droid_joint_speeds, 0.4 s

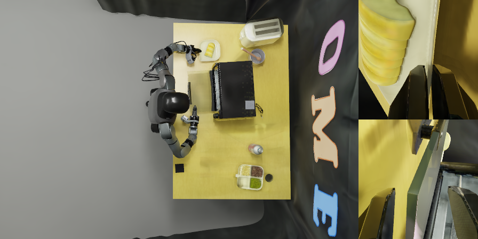R joints -43 -47 68 6 -64 -27 -25, 179 15 43, 5 96 -26, 2 26 96, 35. L joints 19 55 22 26 38 -34 -4, 200 402 23, 81 7 -58, -58 -6 -82, 4. Camera 32 -99 1988, 2 2 -100, 100 4 2

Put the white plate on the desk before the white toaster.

[0.00, 0.00, 0.00, 0.00, 0.00, 0.00, 0.00, 0.57, -0.11, 0.04, -0.10, 0.07, -0.03, 0.04, -0.15, 1.00]
